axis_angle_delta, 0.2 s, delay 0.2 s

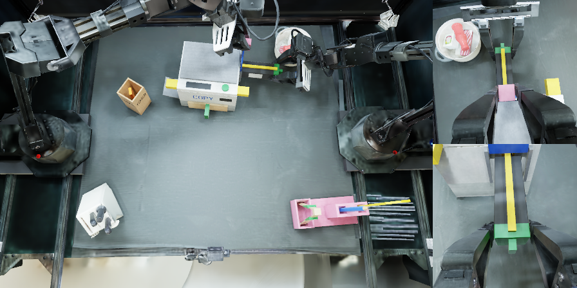R 200 -178 80, 9 83 -55, 99 -12 -1, 36. L 212 -88 212, -8 -64 -76, -99 12 0, 18. Camera -236 -4 906, 25 0 -97, -1 -100 0

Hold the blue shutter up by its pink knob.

right position: 0.6 3.0 -0.1; rotation: -0.96 0.27 -0.11 0.5; gripper: 0.0
left position: 0.0 0.0 0.0; gripper: 0.0
